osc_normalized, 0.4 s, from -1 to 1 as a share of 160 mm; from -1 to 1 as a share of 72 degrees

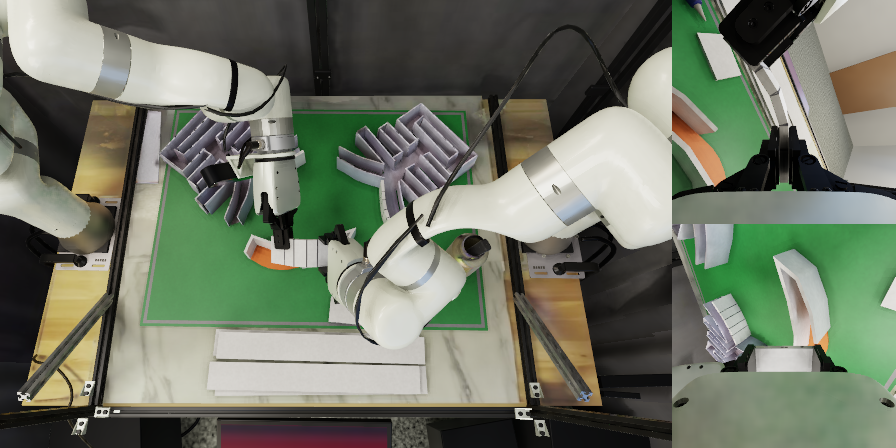R -102 -33 165, 54 34 -77, -82 2 -57, 54. L -80 50 169, -84 -7 -53, -52 38 76, 7. Camera -332 -57 970, 34 1 -94, 0 -100 -1

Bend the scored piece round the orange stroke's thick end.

[-0.003, 0.004, 0.010, -0.001, -0.001, 0.002, -0.01, 0.004, -0.008, 0.003, -0.002, 0.000, 0.001, 1.00]
